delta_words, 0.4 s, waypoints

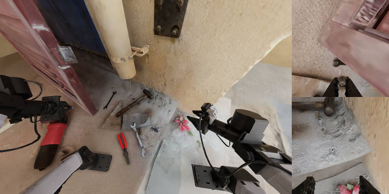R 227 430 179, -55 46 69, 78 0 62, 49. L -426 359 204, -13 87 48, -9 -49 87, 10. Camera 849, -4 81 58, 100 5 0

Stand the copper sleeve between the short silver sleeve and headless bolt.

R left 10 up 9 near 10 tipaway 2 ccw 4 tipleft 2 open 1 L right 123 down 8 away 34 tipaway 14 cw 29 tipleft 15 close 4
